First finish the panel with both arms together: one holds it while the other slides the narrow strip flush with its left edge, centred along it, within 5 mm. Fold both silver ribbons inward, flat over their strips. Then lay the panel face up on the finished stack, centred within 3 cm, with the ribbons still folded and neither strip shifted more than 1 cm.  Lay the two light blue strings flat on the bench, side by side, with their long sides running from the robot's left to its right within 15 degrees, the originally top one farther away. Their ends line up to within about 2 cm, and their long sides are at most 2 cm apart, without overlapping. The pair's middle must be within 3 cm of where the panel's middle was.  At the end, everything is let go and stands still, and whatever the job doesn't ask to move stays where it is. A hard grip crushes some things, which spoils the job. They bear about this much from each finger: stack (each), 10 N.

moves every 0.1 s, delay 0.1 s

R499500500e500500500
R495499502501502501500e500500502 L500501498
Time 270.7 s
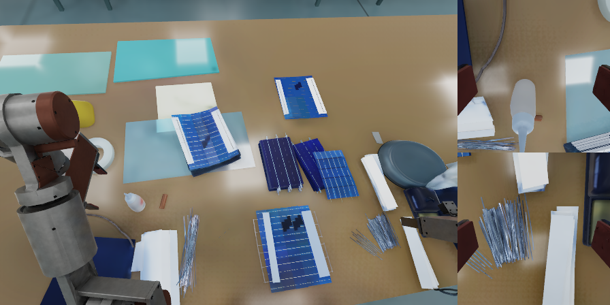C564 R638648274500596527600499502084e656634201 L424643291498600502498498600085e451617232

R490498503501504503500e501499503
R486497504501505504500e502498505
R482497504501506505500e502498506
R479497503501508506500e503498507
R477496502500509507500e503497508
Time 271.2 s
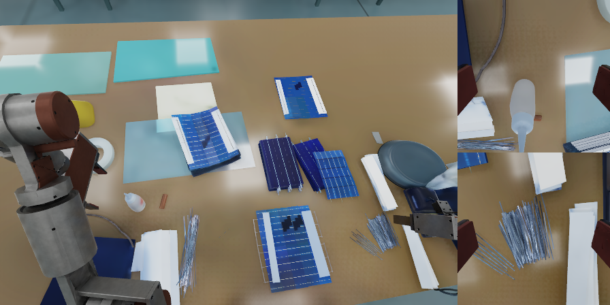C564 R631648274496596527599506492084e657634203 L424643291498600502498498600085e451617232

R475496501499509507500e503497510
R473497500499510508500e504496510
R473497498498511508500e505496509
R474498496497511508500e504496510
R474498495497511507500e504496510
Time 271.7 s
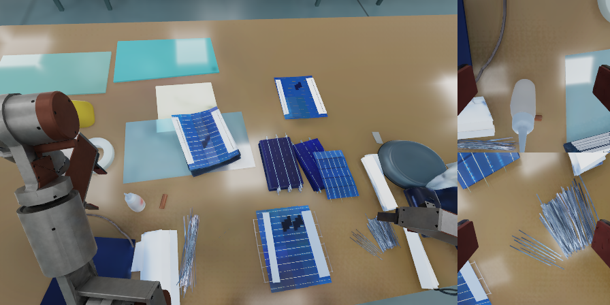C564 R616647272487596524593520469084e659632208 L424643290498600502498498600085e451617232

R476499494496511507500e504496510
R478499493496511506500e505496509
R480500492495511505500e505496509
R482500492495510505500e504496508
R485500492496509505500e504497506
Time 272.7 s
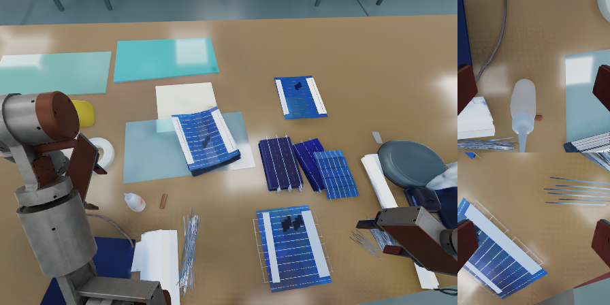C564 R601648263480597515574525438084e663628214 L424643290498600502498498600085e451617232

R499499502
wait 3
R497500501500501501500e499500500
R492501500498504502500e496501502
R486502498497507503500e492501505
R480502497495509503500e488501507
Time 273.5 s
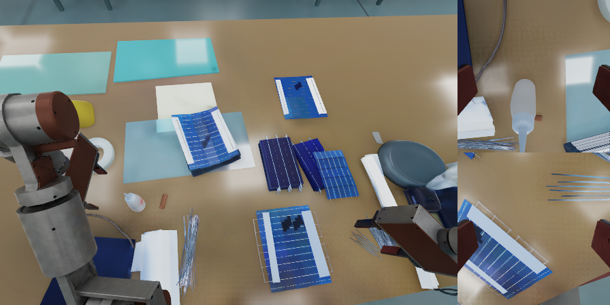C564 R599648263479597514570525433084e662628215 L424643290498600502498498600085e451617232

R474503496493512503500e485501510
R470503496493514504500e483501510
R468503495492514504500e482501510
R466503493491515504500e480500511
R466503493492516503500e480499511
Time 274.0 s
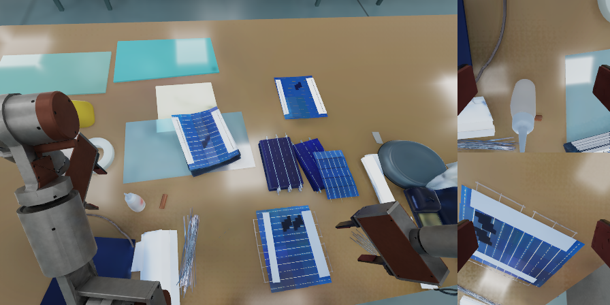C564 R583650260475597505546516413084e652629221 L424643290498600502498498600085e451617232

R467503492492516502500e480499511
R469502492492515501500e480498512
R472501492492513500500e481498511
R475501493493512500500e483498509
R479501494495510500500e487498507
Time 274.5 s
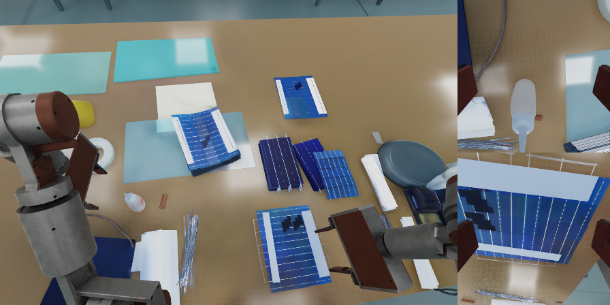C564 R569651256475597499521504402084e644628225 L424643290498600502498498600085e451617232

R485500495497507500500e491499505
R492500497498504500500e495499502
R497500499e498500501
hold
hold
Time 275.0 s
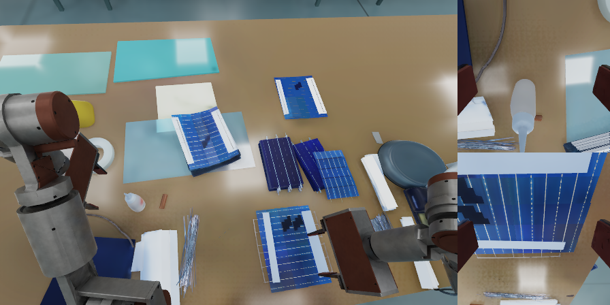C564 R564652254475597496512499401084e640628227 L424643290498600502498498600085e451617232

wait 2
R494514509e499502497
R487542524e497506491
R489550525e497507489
R496527511e499504493
R500506502
hold
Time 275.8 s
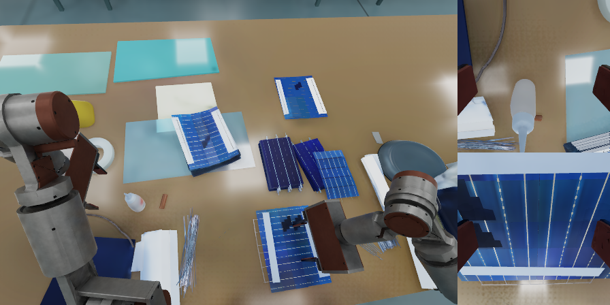C564 R560667262475597497512500401084e639630224 L424643290498600502498498600085e451617232

hold
hold
R500501500500499500460
R500502500500499500460
R500502500500500500460
R500502500500500500460 Le486504499
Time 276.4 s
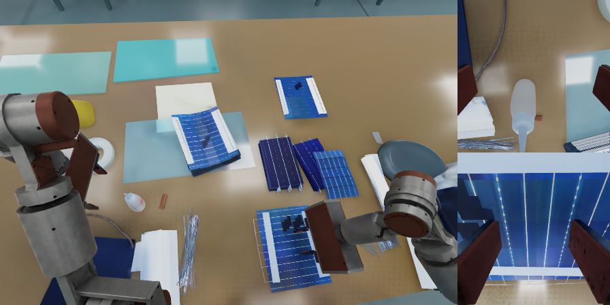C564 R560667262475597496513500401043e639630224 L424643290498600502498498600085e451617231

R500502500500500500470 Le483505498
R500503500500500500487
R500503500
R500503500
R500503500 Le485504499
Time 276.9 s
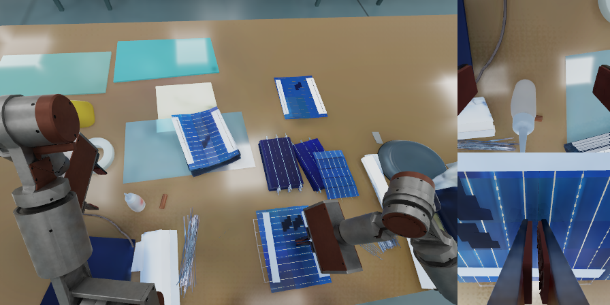C564 R560668262475597496513499401003e639630223 L424643290498600502498498600085e447619231

R500502500 Le484504499
R500502500
R500502500
R500502500
R500502500 Le487503499
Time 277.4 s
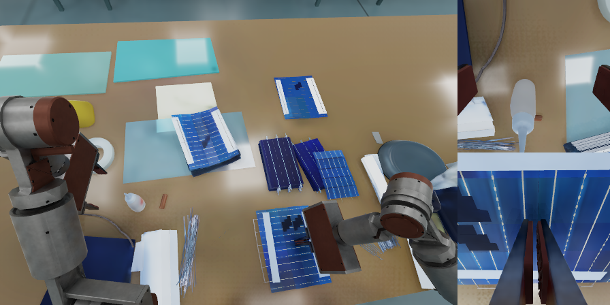C564 R559668261475597496513499401002e639630223 L424643290498600502498498600085e444619231

R500502500 Le486503499
R500502500
R500503500
R500502500
R500502500
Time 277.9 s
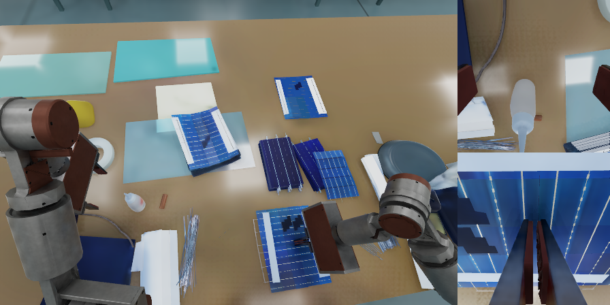C564 R559669261475597496513499401002e639630222 L424643291498600502498498600085e441620230

R500502500 Le488502499
R501502500 Le487502499
R500502500
R500502500
R500502500
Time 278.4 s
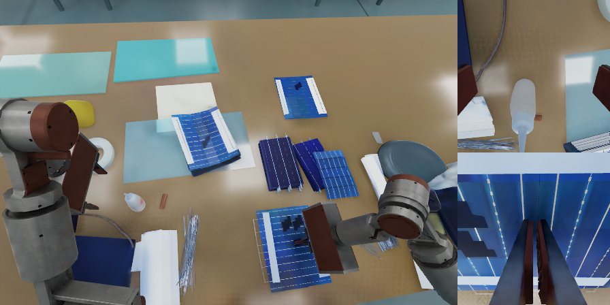C564 R559670261475597496513499401002e639630222 L424643291498600502498498600085e438620230

R500502500
R500503500
R500502500 Le490501499
R500500500
L500500500
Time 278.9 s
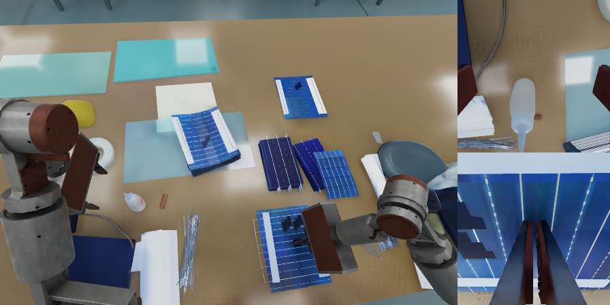C564 R559671261474597496513500401002e639630222 L424643291498600502498498600085e437621230

R500500500
R501499500
hold
L503496504500499500486
L505492508500500500486
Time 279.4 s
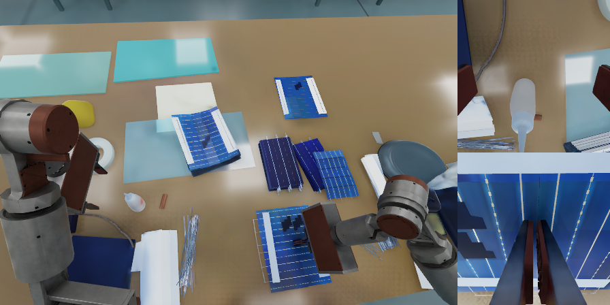C564 R559671261474597496513500401002e640630222 L424643290498600501498498600081e436620230

L506491509500500500493
L506490509
L507490509
L507491509
L506492509e495493508
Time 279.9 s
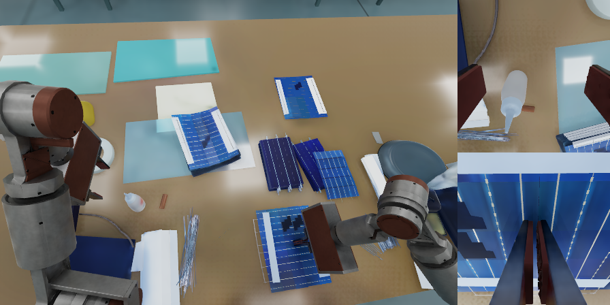C564 R559671261474597496513500401002e640630222 L427638295498600501498499600072e437617235

L504493507e492495507
L503494505
L504494506
L504494506
L504494505
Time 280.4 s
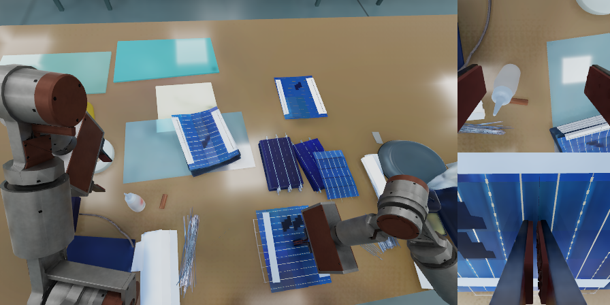C564 R559671261474597496513500401002e640630222 L429635298498600501498499600072e436614238

L503495505e493496505
L503495504e491496504
L502496504
L502496504
L502496503
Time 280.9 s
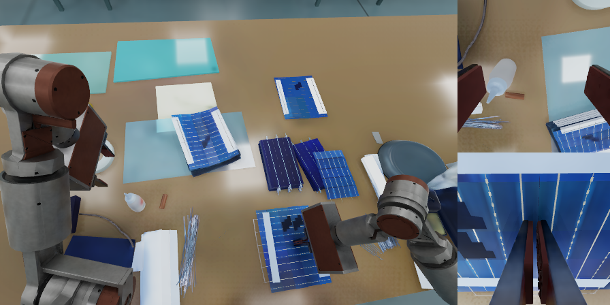C564 R559671261474597496513500401002e640630222 L431632301498600501498499600072e435611240

L502497502
L502498502
L502498503e491498502
L502498503e490498502
L500498502
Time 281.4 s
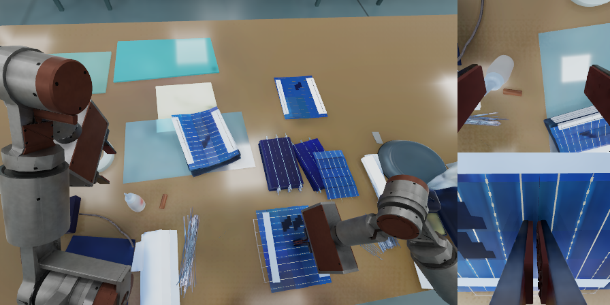C564 R559671261474597496513500401002e640630222 L432631302498600501498499600072e434610242

L501498501
L501498501
L501498502
L501499502
L501499501e492498501
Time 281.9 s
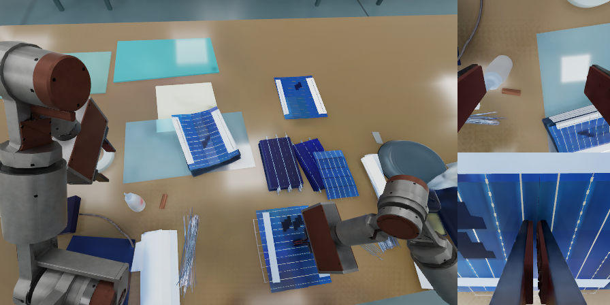C564 R559671261474597496513500401002e640630222 L432630303498600501498499600072e433609243

L501498501e490498502
L500498502
L501498502
L501498502
L501499501
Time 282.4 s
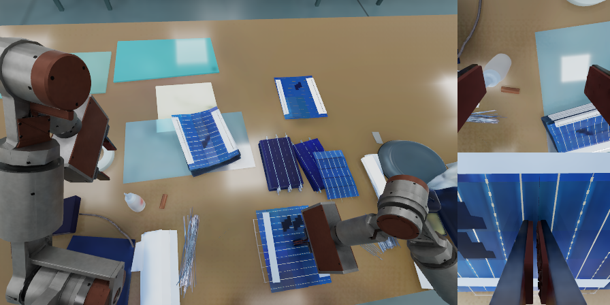C564 R559671261474597496513500401002e640630222 L433629304498600501498499600072e431608243

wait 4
L501500500500501500500e500500500
L504502501500504500500e501501499
L508504502501508500500e502502498
L511506502501512500500e503504497
L515508502501515501500e503504497
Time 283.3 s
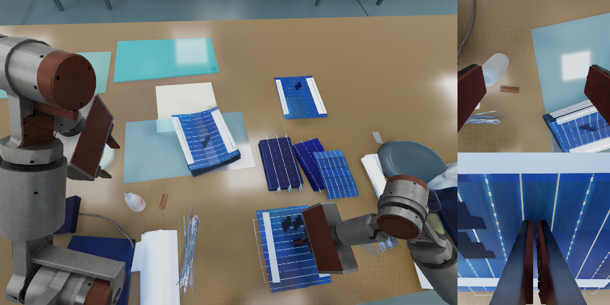C564 R559671261474597496513500401002e640630222 L435630305498600503509497600072e431609243

L519510501501518501500e504506495
L522512501501521501500e505506494
L526514500501524500500e506507494
L530515499501527500500e507508493
L532517498502529501500e507509492
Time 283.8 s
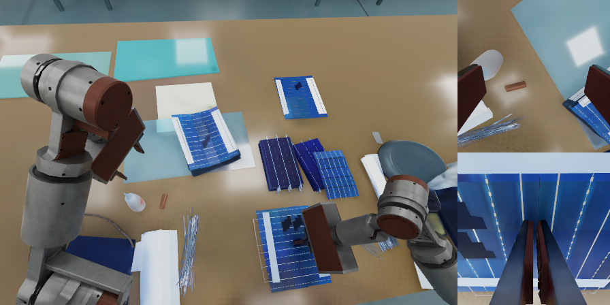C564 R559671261474597496513500401002e640630222 L446636306498600505544496590072e434611241

L535518496502531501500e508509491
L539519494501532500500e509509491
L542519492501533500500e509509491
L543519490502535500500e509509490
L545519487503536499500e510510489
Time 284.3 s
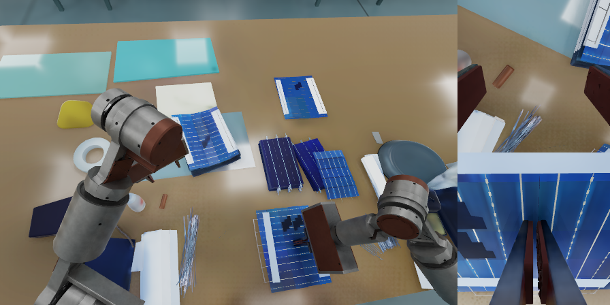C564 R559671261474597496513500401002e640630222 L466645304501600510588494548072e438616236

L547519484503536499500e510510488
L549519482502536499500e510509489
L549518479502537499500e511508489
L549516477503537498500e510509488
L549515474504535497500e510509487
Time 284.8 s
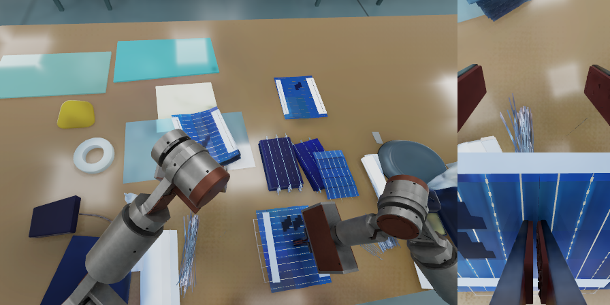C564 R559671261474597496513500401002e640630222 L492654296510599511598493480072e444621231

L548514472504534497500e510509487
L546513471504533497500e510507488
L544511470504532497500e510507488
L542510469504531497500e510506488
L540508469504529496500e509506489
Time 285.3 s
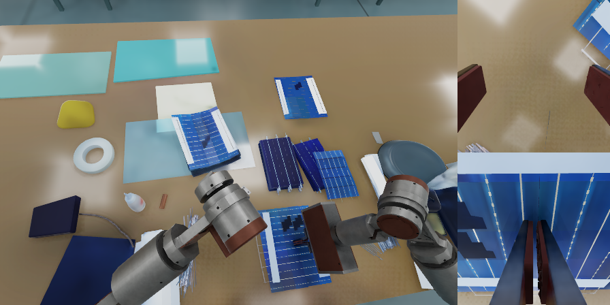C564 R559671261474597496513500401002e640630222 L519661281522597509561493421072e449625224

L537506470504526496500e507505490
L533505471504524496500e507505490
L529504473504521496500e506504491
L525503476504518497500e506504492
L521502479503516497500e506503494
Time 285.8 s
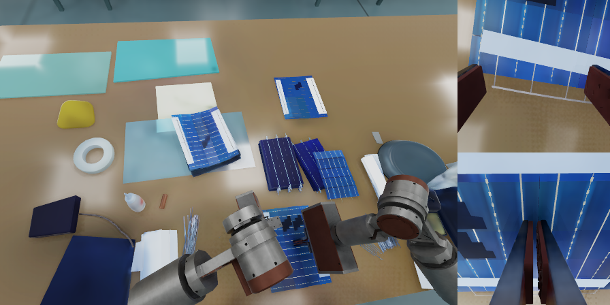C564 R559671261474597496513500401002e640630222 L535664268531595506526497403072e453627220

L517501483502512497500e504502495
L512501488502508498500e503501497
L507500493501505499500e502500498
L502500497e502500499
hold
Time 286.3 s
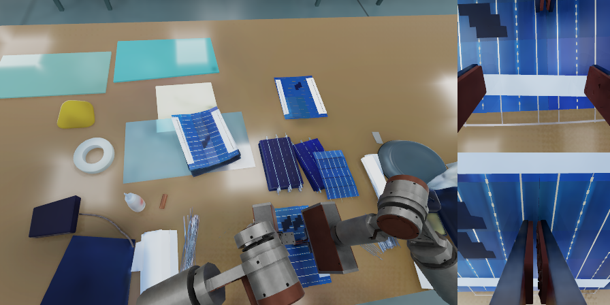C564 R559671261474597496513500401002e640630222 L542664262535594504509500400072e454628218

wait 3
L500501500
L501502500
L501502500
L501502500
L501503500
L500502500
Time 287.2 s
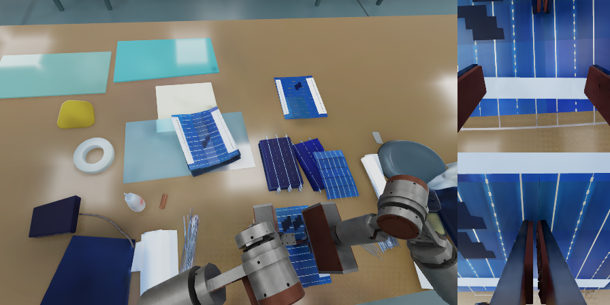C564 R559671261474597496513500401002e640630222 L542665261535594503509500400072e455628217

L500502500
L500503500
L501503500
L501502500
L500502500
